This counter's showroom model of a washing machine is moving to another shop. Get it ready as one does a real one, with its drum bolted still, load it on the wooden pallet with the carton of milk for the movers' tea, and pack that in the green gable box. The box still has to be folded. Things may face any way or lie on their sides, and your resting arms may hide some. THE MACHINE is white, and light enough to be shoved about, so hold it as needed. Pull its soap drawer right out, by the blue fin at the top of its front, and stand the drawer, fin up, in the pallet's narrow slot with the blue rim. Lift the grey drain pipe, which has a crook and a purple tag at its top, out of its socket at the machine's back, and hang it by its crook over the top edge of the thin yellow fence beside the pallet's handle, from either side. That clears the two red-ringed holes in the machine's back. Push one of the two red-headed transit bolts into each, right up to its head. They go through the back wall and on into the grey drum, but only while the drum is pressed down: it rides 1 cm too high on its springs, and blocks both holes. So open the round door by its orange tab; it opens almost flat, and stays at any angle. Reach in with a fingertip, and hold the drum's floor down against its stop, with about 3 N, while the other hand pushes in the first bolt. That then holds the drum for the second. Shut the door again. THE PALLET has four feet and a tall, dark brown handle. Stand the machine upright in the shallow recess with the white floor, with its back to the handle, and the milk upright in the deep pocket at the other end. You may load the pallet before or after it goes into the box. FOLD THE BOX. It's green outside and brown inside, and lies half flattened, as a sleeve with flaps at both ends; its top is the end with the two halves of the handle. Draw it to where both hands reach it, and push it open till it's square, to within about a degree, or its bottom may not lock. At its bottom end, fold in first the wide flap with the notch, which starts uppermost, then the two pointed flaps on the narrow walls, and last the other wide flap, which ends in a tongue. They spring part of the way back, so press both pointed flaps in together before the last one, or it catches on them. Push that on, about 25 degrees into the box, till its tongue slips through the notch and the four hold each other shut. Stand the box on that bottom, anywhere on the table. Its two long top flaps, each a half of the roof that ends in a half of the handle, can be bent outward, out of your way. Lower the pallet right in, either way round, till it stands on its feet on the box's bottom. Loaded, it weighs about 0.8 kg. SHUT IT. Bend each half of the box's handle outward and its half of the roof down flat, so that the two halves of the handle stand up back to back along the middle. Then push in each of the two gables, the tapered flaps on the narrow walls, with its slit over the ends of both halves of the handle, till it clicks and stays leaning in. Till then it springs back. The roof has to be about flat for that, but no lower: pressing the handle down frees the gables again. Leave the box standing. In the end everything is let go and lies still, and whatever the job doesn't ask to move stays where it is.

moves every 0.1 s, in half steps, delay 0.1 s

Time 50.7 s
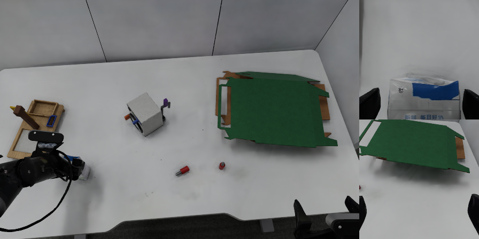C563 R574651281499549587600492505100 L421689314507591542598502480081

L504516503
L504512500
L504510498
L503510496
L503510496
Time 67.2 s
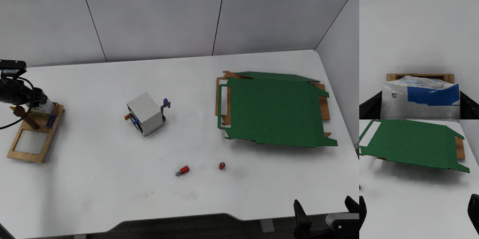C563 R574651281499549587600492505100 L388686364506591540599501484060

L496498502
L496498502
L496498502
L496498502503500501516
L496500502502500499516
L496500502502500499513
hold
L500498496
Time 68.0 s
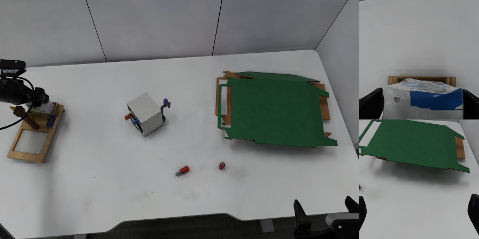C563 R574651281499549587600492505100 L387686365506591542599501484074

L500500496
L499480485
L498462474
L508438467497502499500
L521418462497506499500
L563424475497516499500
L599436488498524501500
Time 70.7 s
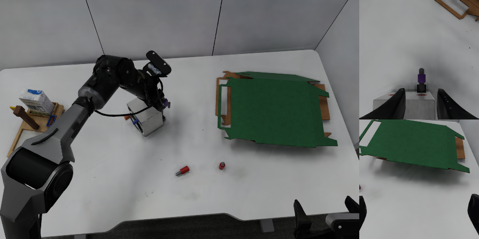C563 R574651281499549587600492505100 L485675359534591525558501418030

L500492496
L500492496
L499492494
L499494494
L499494494
L499494494
L499494494
L499494494
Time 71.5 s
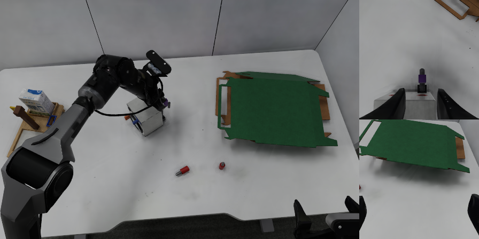C563 R574651281499549587600492505100 L485674359534591525558501418029

L499494494
L500496496
L501496497
L502496499
L502496499
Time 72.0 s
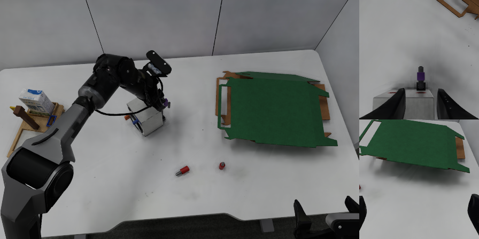C563 R574651281499549587600492505100 L484674358534591524557500418029

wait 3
L508518507
L514536513502498499500
L512538514
L513538516
L511538512
L510536511500496500500
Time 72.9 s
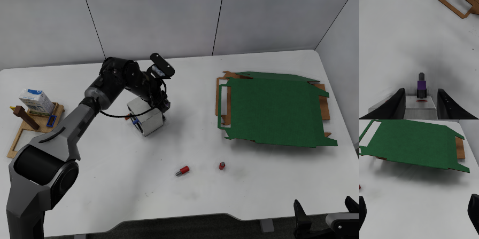C563 R574651281499549587600492505100 L487680360533591525558501418029

L509528509
L506522508
L506520508
L506518508
L507518510
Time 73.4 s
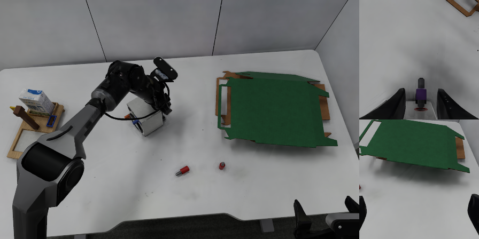C563 R574651281499549587600492505100 L488684361533591524559500419029

L507518510
L506514508
L504506507
L503500505
L501498506
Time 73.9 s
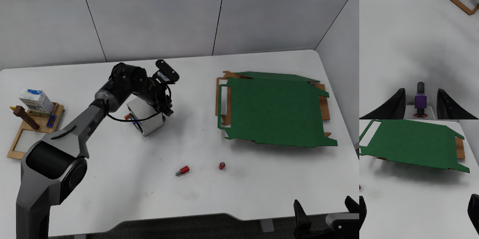C563 R574651281499549587600492505100 L489687361533591524559500419029

L501498506
L503498505
L503498505
L501498506
L501498506
L501498506
L501498506
L501498506
L501500506
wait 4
L500500500500500500471
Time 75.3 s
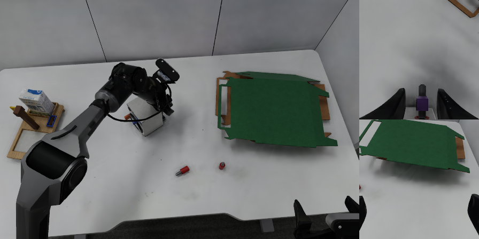C563 R574651281499549587600492505100 L489687362533591525559501419029

L500500500500500500471
L500500500500500500486
L500500500500500500492
L500500500500500500492
L500500500500500500492
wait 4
L500484500
L500470500
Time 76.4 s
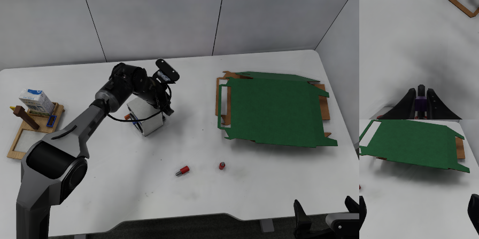C563 R574651281499549587600492505100 L489687362533591525559501419009

L500442500503500496492
L500420500
L502394499509498495492
L502370499514498493492
L479380495512494494492
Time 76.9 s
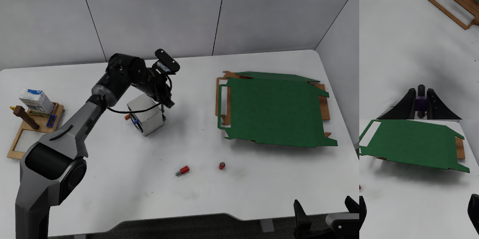C563 R574651281499549587600492505100 L490673364535589529560503420009

L458398492506492495492
L415432487499486498492
L378458486496480500492
L359474479494478501492
L358484476494478501492
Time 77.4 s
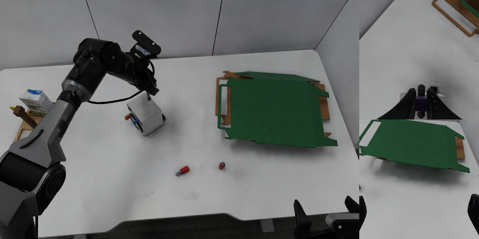C563 R574651281499549587600492505100 L474659362533588534568503426009

L364488475496478500492
L366492474496478500492
L368496470497478499492
L369502468497476499492
L369504463497476499492
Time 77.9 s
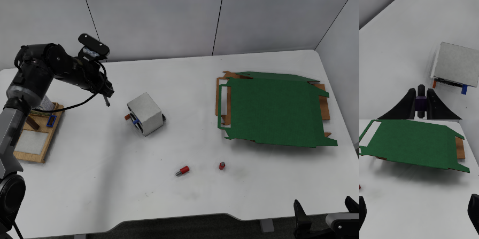C563 R574651281499549587600492505100 L445658357526590535579501439009

L368504462497476499492
L369506459500474500492
L373506457500474500492
L374508454502474499492
L374512452500474500492
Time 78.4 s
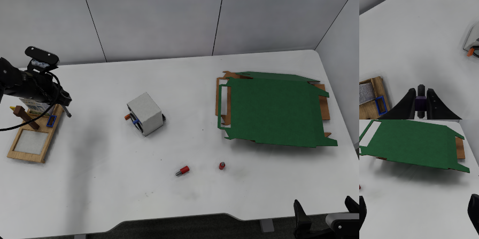C563 R574651281499549587600492505100 L417660349518591538590501456009

L375518449500472500492
L380524449498472501492
L382530448498472501492
L383532447497472499492
L394528468499478498492
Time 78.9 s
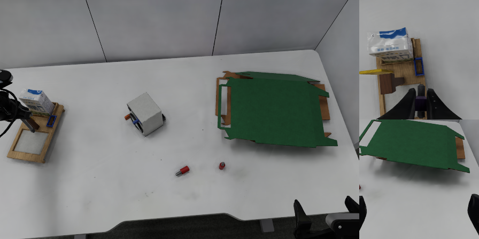C563 R574651281499549587600492505100 L390666340509591540597501475009

L403522491500484500492
L421518531502490499492
L435512562
L465506572
L489504566
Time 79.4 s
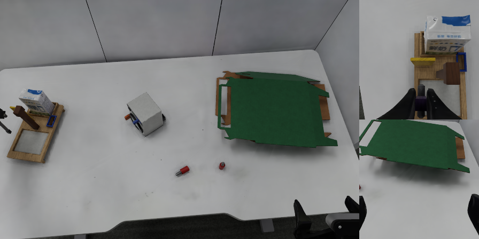C563 R574651281499549587600492505100 L374669345505591542599503483009

L508504547
L515504533495502496491
L512504514
L508504503
L505504497
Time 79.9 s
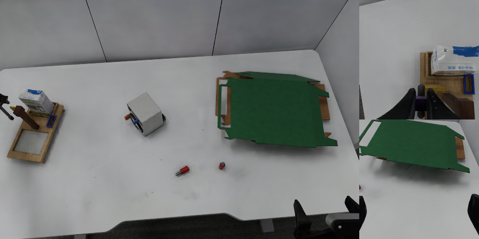C563 R574651281499549587600492505100 L373670354506591542599502483009

L504504495
L504504495
L505502497
L505502497
L505502497
L503502496
L503502496
L503502496
L503502496
L503502496
L503502496
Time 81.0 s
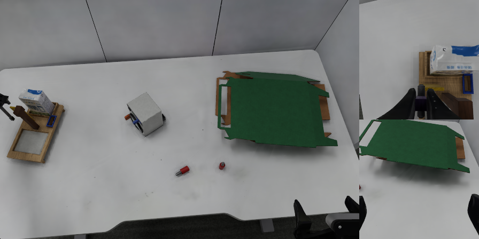C563 R574651281499549587600492505100 L373670354506591541599501483009

hold
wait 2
L506510512
L509518522500498500491
L507516523
L502518517
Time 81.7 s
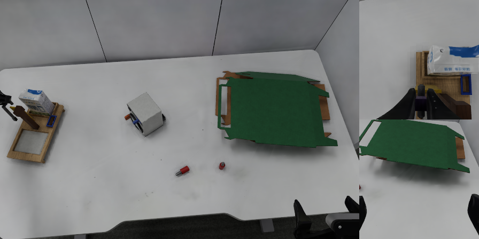C563 R574651281499549587600492505100 L375673355507592539599499483009

L496518511
L495518507
L497522504
L499522503
L499522503
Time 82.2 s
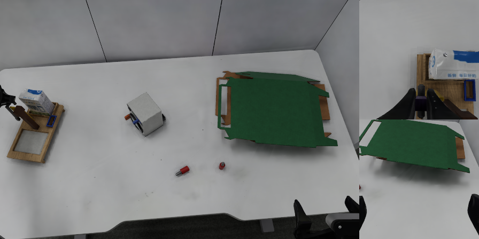C563 R574651281499549587600492505100 L375675356506591540599500484009

L502522504
L502520504
L502514504
L502510504
L504506503
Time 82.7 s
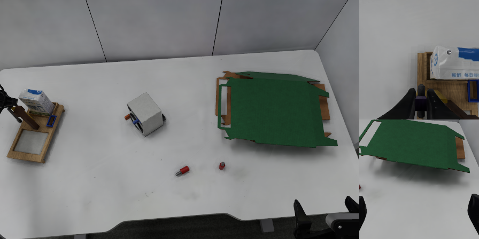C563 R574651281499549587600492505100 L374678356506592540599501484009

L504506503
L504506503
L504504503
L504504503
hold
hold
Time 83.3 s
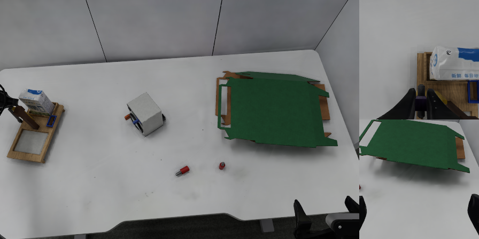C563 R574651281499549587600492505100 L375679356506591540599501484009

hold
hold
hold
hold
hold
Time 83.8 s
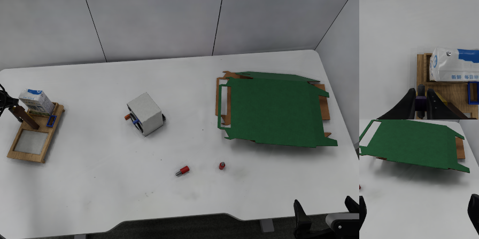C563 R574651281499549587600492505100 L375679357506591541599501484009

R496520522502492499500 L500502500500500500514
R489538544504484500500 L500500500500500500514
R487548558504480500500 L500500500500498500511
R481550564508480494490 L497476490
R477550565508482489490 L495454482
R474548565511484486495 L494438476
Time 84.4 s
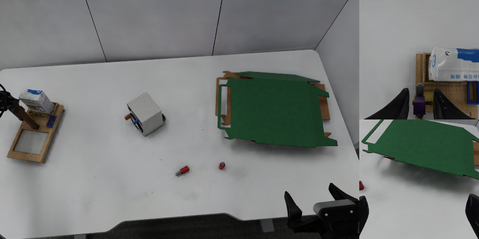C563 R570661291489547588598489518091 L375678356507591540599500484022

R467548559507482483487 L492422471
R459550557503480480488 L486412469
R459544548502480481494 L486418469
R452546542495476485487 L489442479
R448548540486474487487 L488464486
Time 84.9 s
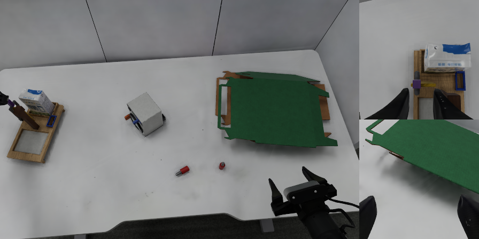C563 R563672301483548586592477531073 L376666352507591541599500483022

R459536530488480490494 L489478492
R455540527486478494488 L489482492
R450548525481474494488 L488482495
R459538521486478494494 L488482495
R455536523487474497487 L490484494
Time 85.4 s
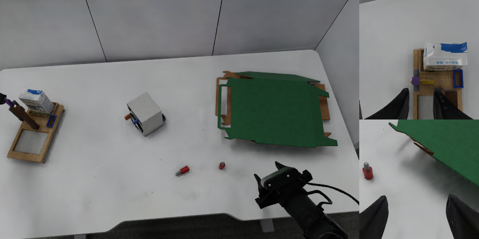C563 R554682306473560575585478548056 L376665351507591540599499483022

R448540526487472502487 L490484494
R453534522490476503494 L488484495
R454528519490478507490 L488484495
R459528516491480509490 L490482494
R463528515488484513495 L490484494
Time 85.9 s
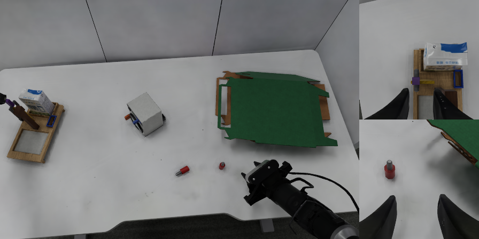C563 R545690309461567563576484563035 L376665351507591540599499483022

R468520512492486511500 L488484495
R472516507492488511500 L488484495
R478514505494490510500 L490484494
R479514504493492508500 L490484494
R482512505493494508500 L488484495
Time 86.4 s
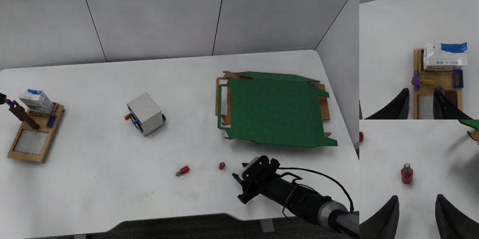C563 R540695310451568555570493571035 L376665351507591540599499483022

R485510505493494508500 L488484495
R485510505493494508500 L488482495
R484510504495494507500 L490484494
R488506504496496506500 L490484494
R494502505 L488484495
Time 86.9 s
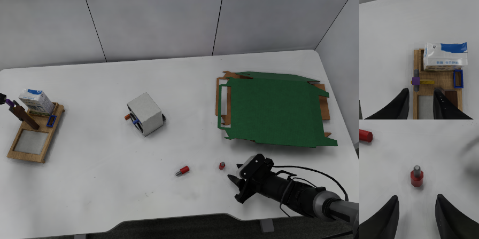C563 R537697310447569549568500574035 L376665351507591540599499483022

R496500506 L488484495
R498500505 L490484494
R498500505 L490484494
R500498504 L488484495
R500498504 L488484495
R498498505 L490482494
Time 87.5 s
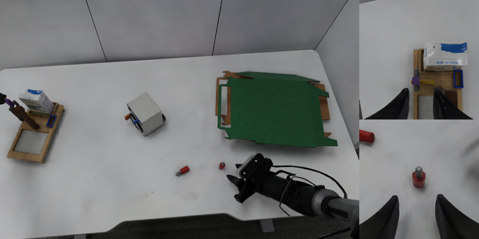C563 R537697310446568549567500574035 L376665351507591540599499483022

R498498505 L490484494
R498498505 L490484494
R498498505 L488484495
R498498505 L490484494
L490484494
L488484495
L488484495
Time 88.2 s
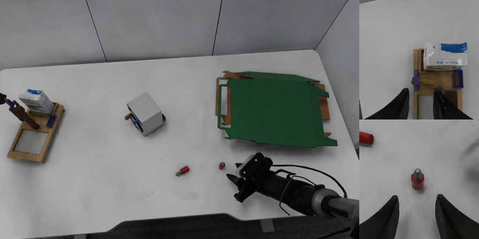C563 R537697311446568549567500574035 L376665351507591540599499483022

L490484494
R489514510 L490484494
R481526516 L488484495
R482524518 L488484495
R483518520 L490484494
R484516517 L490484494
R485516514 L488484495
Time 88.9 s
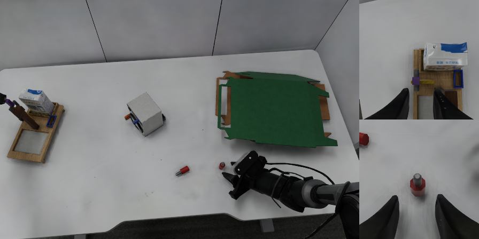C563 R534702313445569548568502574035 L376665351507591540599499483022

R489510510 L488484495
R491508509 L490484494
R491510509 L490484494
R491512509 L488484495
R489510510 L488484495
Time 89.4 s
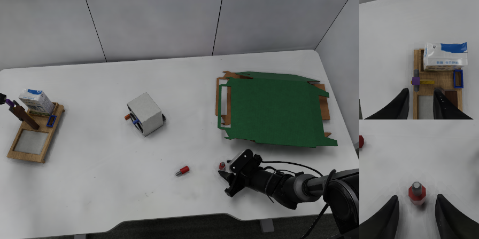C563 R532704315446568548568502574035 L376665351507591540599499483022

R491508509 L490484494
R494504505 L488484495
R496502502 L488484495
L490484494
L490484494
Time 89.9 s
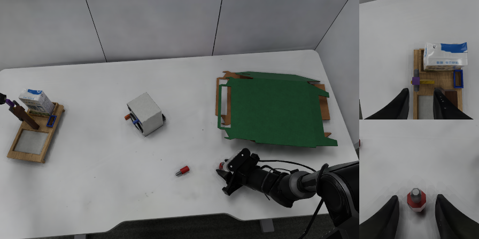C563 R531705316446568549568502573035 L376665351507591540599499483022

L488484495
L488484495
L490484494
L490484494
L488484495
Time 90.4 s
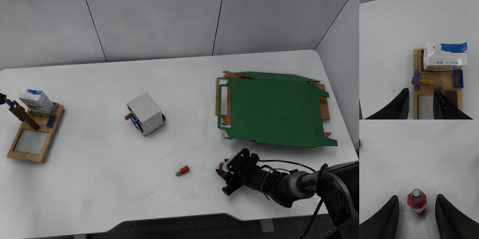C563 R531705316446568549568501574035 L376665351507591540599499483022

L488484495
L490484494
L490484494
L488484495
R500500500500502500465 L488484495
R500500500500502500465 L488484495
R502500499500502500480 L490484494
